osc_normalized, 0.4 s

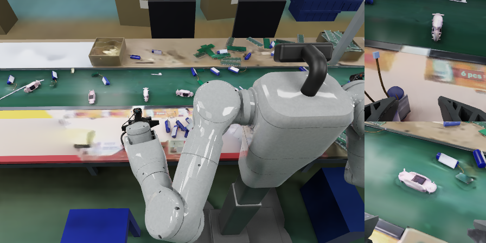R 365 -416 148, 77 28 -57, 36 -93 2, 79. L 233 464 108, 81 14 -57, 19 -98 2, 34. Camera -407 294 886, 63 -1 -78, -1 -100 0

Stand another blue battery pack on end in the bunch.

[0.000, 0.000, 0.000, 0.000, 0.000, 0.000, -1.00, 0.154, -0.245, -0.030, -0.066, 0.462, -0.011, 0.14]
